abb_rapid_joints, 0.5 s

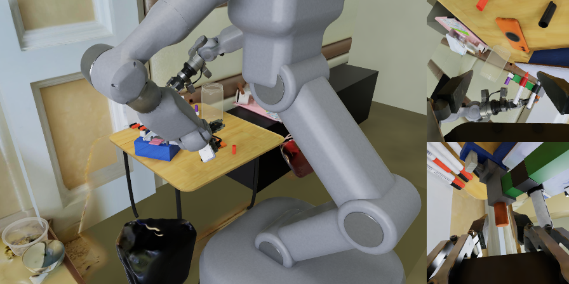R joints -8 59 -52 59 -137 6 35, 582 5 158, 24 72 -65, -95 31 0, 36. L joints 52 -32 55 -102 124 23 4, 251 46 140, 54 -72 -43, 56 69 -45, 88. Camera -568 827 713, 62 -62 -48, -70 -71 0
T_ROB_R: MoveAbsJ [-8.2,59.1,-51.8,59.0,-137.2,6.1,34.6], vmax, fine, tool0;
T_ROB_R: g_MoveTo 35.6;
T_ROB_L: MoveAbsJ [51.6,-32.4,55.2,-102.5,123.5,22.7,3.7], vmax, fine, tool0;
T_ROB_L: g_MoveTo 88.0;

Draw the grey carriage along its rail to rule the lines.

T_ROB_R: MoveAbsJ [-8.6,59.1,-51.8,58.9,-137.1,5.9,34.2], vmax, fine, tool0;
T_ROB_R: g_MoveTo 0.0;
T_ROB_L: g_MoveTo 87.9;
